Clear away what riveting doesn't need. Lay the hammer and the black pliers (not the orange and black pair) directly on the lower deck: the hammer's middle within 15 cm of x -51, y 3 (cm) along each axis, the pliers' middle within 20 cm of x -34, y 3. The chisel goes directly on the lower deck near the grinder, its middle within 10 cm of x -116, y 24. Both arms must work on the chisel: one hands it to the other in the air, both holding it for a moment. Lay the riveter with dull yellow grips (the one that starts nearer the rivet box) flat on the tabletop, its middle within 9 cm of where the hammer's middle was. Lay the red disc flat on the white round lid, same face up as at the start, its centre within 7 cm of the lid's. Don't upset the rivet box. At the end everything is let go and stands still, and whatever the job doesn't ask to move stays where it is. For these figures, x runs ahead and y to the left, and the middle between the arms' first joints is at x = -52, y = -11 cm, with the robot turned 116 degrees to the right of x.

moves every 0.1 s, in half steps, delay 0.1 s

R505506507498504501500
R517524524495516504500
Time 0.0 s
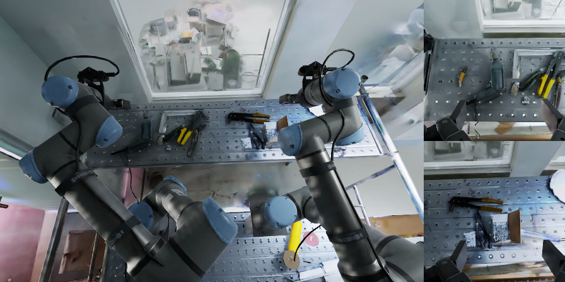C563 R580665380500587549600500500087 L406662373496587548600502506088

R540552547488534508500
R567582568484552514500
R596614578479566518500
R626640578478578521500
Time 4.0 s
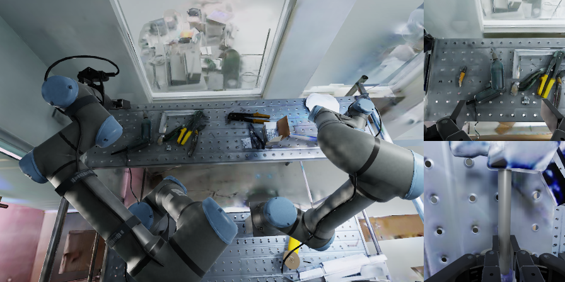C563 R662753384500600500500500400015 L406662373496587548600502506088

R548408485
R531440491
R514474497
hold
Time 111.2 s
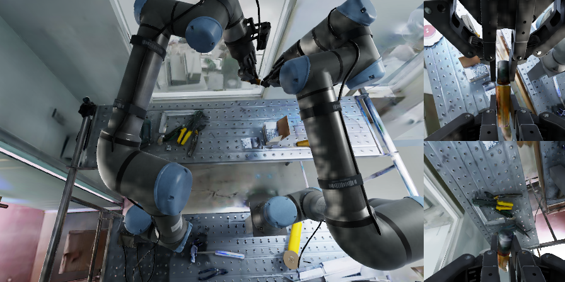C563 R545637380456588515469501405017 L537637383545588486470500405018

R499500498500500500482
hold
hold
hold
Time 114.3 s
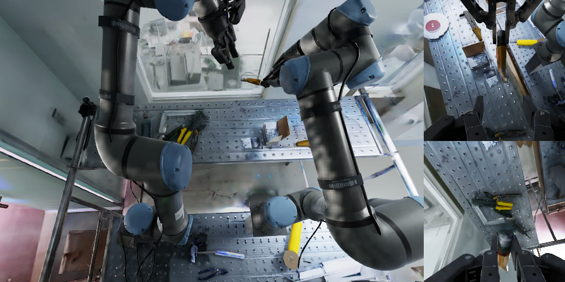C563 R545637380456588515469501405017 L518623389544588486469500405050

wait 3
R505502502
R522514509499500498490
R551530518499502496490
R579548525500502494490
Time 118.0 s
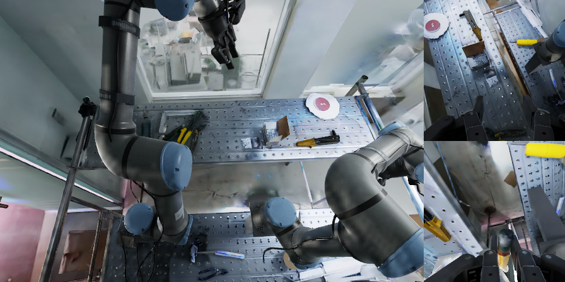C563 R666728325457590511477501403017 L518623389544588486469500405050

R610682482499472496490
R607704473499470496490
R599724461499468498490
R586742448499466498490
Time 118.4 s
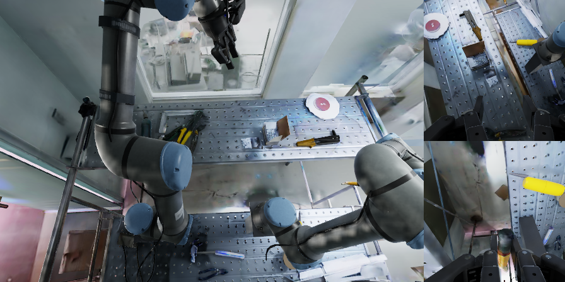C563 R686764320458591502496501400017 L518623389544588486469500405050

R566752436497464499490
R546756426498464501490
R524754417499466503490
R503748412499468504490
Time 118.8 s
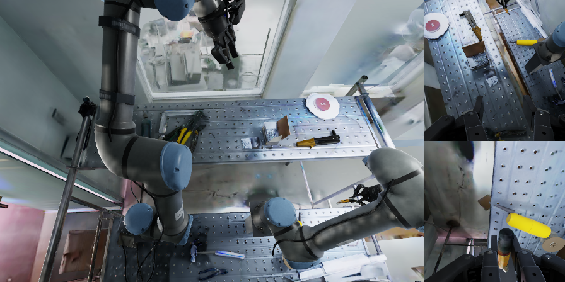C563 R696811307458591492518500402017 L518623389544588486469500405050

R483734411499470503490
R467714414499472504490
R458688417499474504490
R453660428498478505490
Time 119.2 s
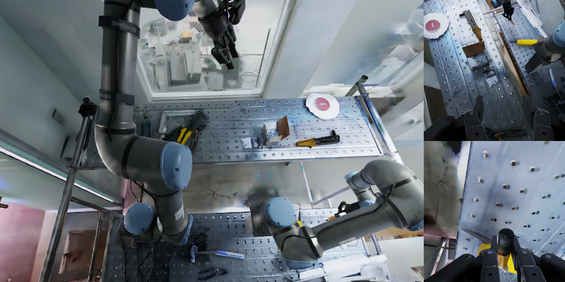C563 R691851291458589484536500407017 L518623389544588486469500405050

R455628440499482504490
R462594454499486504490
R477556470501492502490
R489524487
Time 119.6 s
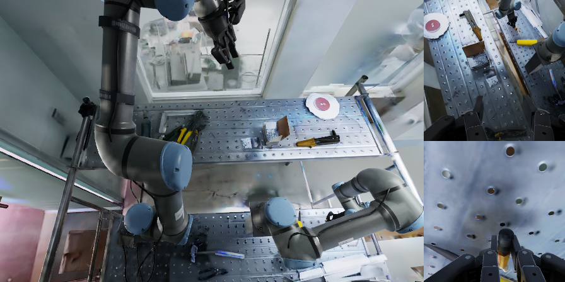C563 R684870282458588479545501411017 L518623389544588486469500405050

R497506499
hold
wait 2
R500512500
R500524500
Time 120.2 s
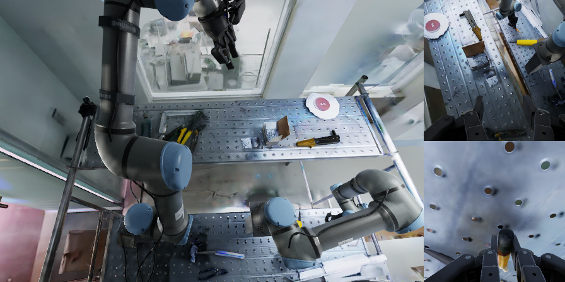C563 R683871281458588479545501411017 L518623389544588486469500405050

R500528500
R500526500
R501520502
R503518501
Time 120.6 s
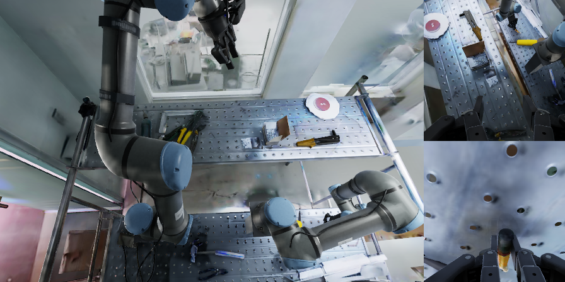C563 R683876281458588479545501411017 L518623389544588486469500405050

R503510501500500500522
R503508501500500500522
R500502500500500500522
R500502500500500500513
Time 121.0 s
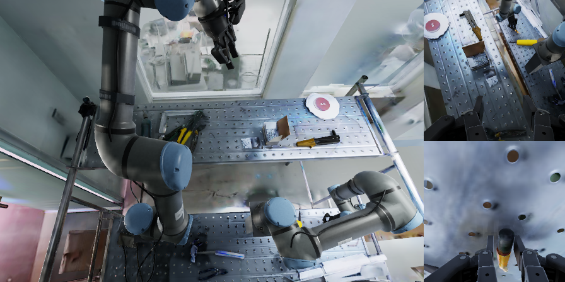C563 R683877282458588479545501411037 L518623389544588486469500405050

R500486500
R503472501
R503444501501500497500
R505430502502500495500
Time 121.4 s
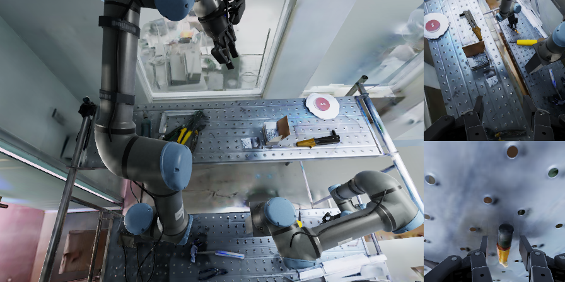C563 R683873281458588479545501411039 L518623389544588486469500405050

R511408500507500489508
R515400501507498485508
R517402500508500482510
R513414502507500485500
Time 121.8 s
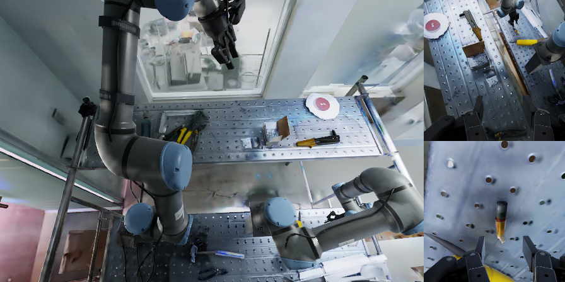C563 R685859282464592482545501411047 L518623389544588486469500405050

R509450501505500490500
R504478501
hold
hold
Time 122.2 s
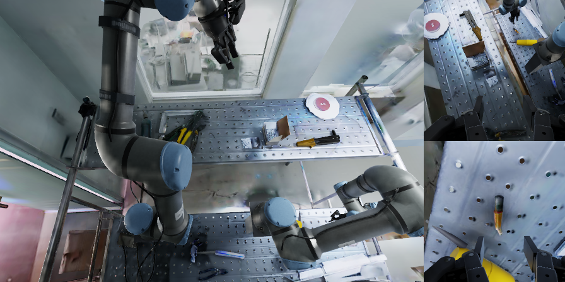C563 R686850282469594485545500411049 L518623389544588486469500405050

hold
hold
hold
hold
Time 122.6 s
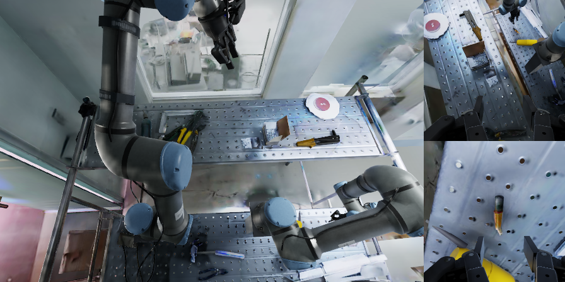C563 R686850282469594485545500411049 L518623389544588486469500405050

hold
hold
hold
hold
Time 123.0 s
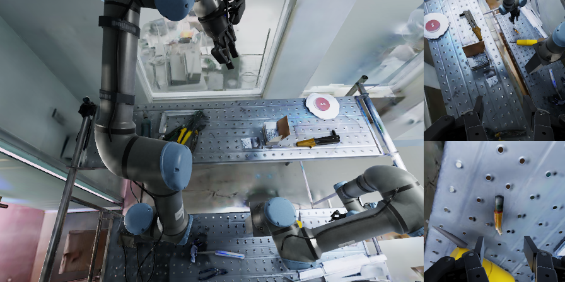C563 R686850282470594485546500411049 L518623389544588486469500405050

hold
hold
hold
hold
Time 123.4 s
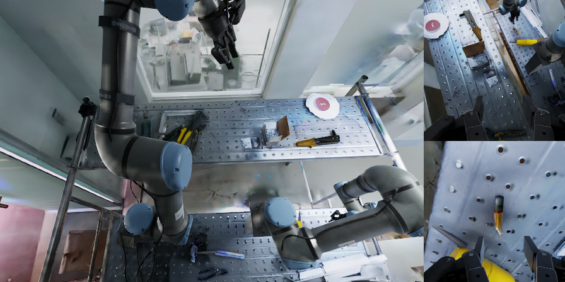C563 R686850282470594485546500411049 L518623389544588486469500405050

done
